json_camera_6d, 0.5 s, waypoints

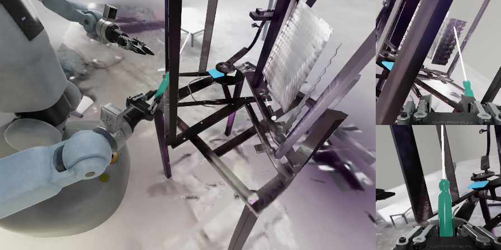R -93 -104 625, 42 -57 71, 85 53 -8, 19. L -146 -262 701, 79 53 -30, -49 26 -83, 46. Camera 1026, 0 -67 -74
{"right": {"position": [-0.093, -0.104, 0.625], "rotation": [0.323, -0.633, -0.704, 0.846, 0.526, -0.084], "gripper": 0.019}, "left": {"position": [-0.146, -0.262, 0.701], "rotation": [0.363, -0.809, -0.463, -0.488, 0.258, -0.834], "gripper": 0.046}}

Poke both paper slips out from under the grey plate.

{"right": {"position": [-0.093, -0.111, 0.626], "rotation": [0.369, -0.529, -0.764, 0.809, 0.587, -0.015], "gripper": 0.000}, "left": {"position": [-0.134, -0.239, 0.686], "rotation": [0.354, -0.833, -0.426, -0.506, 0.213, -0.836], "gripper": 0.045}}
